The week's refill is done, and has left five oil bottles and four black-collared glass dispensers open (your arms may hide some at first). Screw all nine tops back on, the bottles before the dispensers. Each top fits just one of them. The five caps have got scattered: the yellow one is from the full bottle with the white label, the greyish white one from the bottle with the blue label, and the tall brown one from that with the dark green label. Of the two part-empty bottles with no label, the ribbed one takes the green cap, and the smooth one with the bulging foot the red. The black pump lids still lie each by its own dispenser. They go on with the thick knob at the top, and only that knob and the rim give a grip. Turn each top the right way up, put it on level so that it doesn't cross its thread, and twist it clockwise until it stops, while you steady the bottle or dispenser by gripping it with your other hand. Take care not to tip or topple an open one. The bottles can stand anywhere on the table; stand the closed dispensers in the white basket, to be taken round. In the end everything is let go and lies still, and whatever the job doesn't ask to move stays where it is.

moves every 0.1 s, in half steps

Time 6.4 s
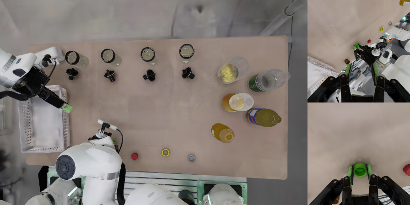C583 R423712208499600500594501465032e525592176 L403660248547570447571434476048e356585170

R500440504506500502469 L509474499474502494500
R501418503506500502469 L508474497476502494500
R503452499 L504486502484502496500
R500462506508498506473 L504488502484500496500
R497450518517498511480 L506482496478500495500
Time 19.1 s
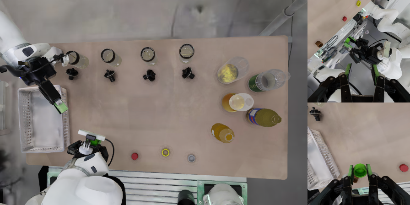C583 R421675217481592533592529473031e535580148 L408647245551528419560421510048e359600192

R500438520523498512490 L510476498474500494500
R500436520524498514490 L512472496473500493500
R502438520522498514490 L510474498475500492500
R501438518523498512490 L510476498477502493500
R498434521523498512490 L510474496475502492500
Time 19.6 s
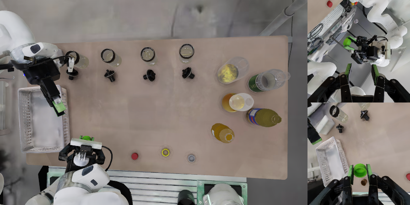C583 R420659222470581551588543482031e540579137 L410641243551506414556422528048e358605198

R500436522523500512490 L512474496477502493500
R501436518523500512490 L510476498475500492500
R501434518524498514490 L508474497473500493500
R500436520522498514490 L510476496474500494500
R501438518521498511490 L512476496475500492500
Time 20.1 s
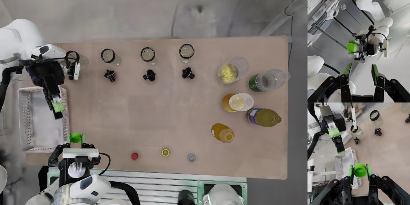C583 R420644226462567564584554492031e543579128 L412635242550485414551426543048e358608200

R497436518523498512490 L510474496475502492500
R499436517523500512490 L510476498477500493500
R501464509512500507490 L506488500486500496500
R500472506508500506490 L505486498488500497500
R499466508510498506490 L503486497488500497500
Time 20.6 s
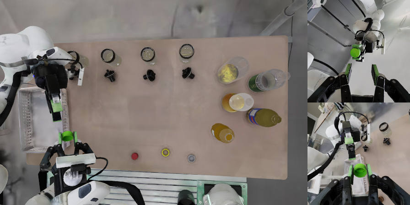C583 R420631230457553573579561502031e542580123 L414630242547468418548431554048e358609201

R500462511512498507490 L505488498486498496500
R500474506510500506490 L505490498490500498500
R500480504507500505490 L505488498492500499500
R500480504507500503490 L505490498
R500480504506500502490 L505494498494498498500
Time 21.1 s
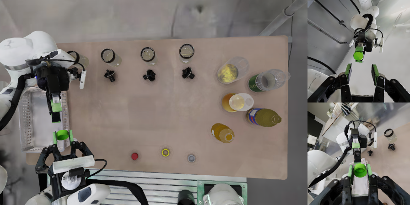C583 R420626232455546577577564507031e540581119 L414628241546461420547434559048e358608201

R500480504505500504490 L503494497494500498500
R498480504505500504490 L505492498492500499500
R499484502506500502490 L504494500
R499490502 L502496501
R500494500
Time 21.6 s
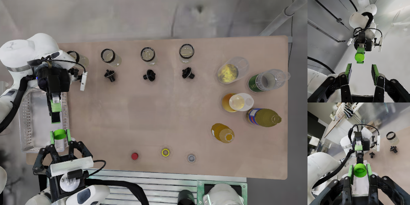C583 R420623232454543578576564509031e539582118 L415628241545458421547436561048e358608201

R500494500
R500494500
R500494500
R500496500
hold
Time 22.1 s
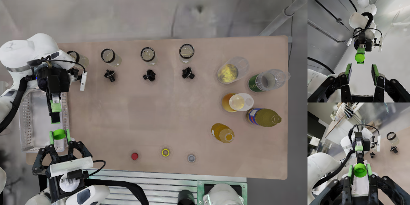C583 R420623232454543578576565509031e539582118 L415627241546458422547436561048e358607200

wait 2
L511490474
L524480447499500497500
L525482445
L517490464
L507494479
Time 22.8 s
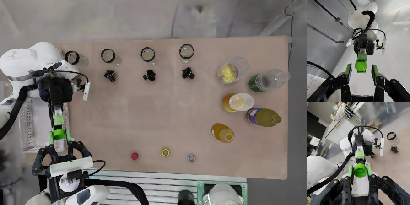C583 R420623232454542578576565509031e539582118 L419624232545457422546436562048e359601194

L508492482
L510492482
L503498493
hold
L498502499500500500460
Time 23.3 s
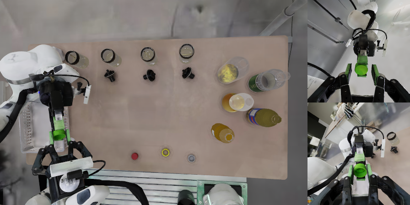C583 R420623232454542578576565509031e539582118 L421622230545457422546436562046e359599192

L498502499500500500460
L498502499500500500460
L498502499500500500464
L500500500502500501469
L500500500502500501469
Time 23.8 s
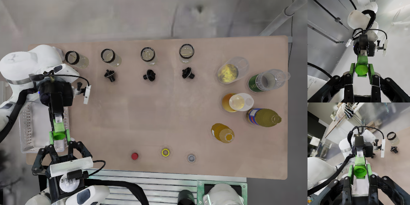C583 R420623232454542578576565509031e539582118 L421622229545457422546436562031e359599192

L500502500500500500469
hold
hold
hold
hold
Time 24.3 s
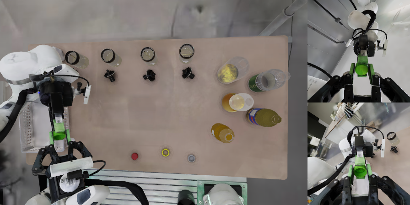C583 R419623232454543578576565509031e539582117 L421622229546457422546436562031e359599192

R502498501500500500517
R502498501500500500517
R502498501500500500517
R499502497500498500511
R499504497
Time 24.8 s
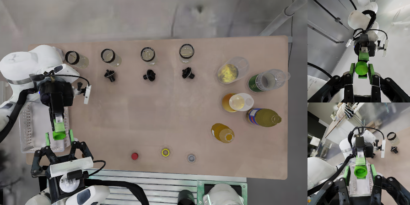C583 R420623232454542578576565510048e540582117 L421623229545457422546436562031e359599192

hold
hold
hold
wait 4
R527496492494506498535 L498510525506500507490
R557494483488514493535 L497524553511498511490
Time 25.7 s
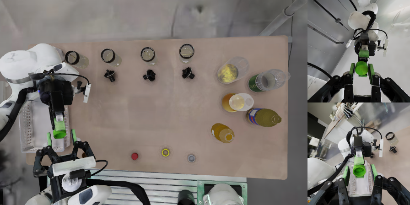C583 R423622232456545578576564506054e541582117 L421623232547460422547436561031e359600192

R552494478490512494532 L495522548510498508490
R545508497488512493524 L496514520
R551526528482516490516 L502502494
R550526530481516488508 L502498496
R546518519483516489500
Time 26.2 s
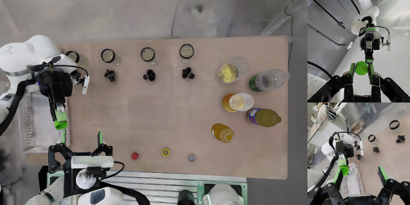C583 R436626235471557577581557488082e548581117 L420625236548463421548436560031e359603196

R554524522482520490500
R550520525482516490500
R545520523482514490500
R552524522480518490500
R548520520482516490500
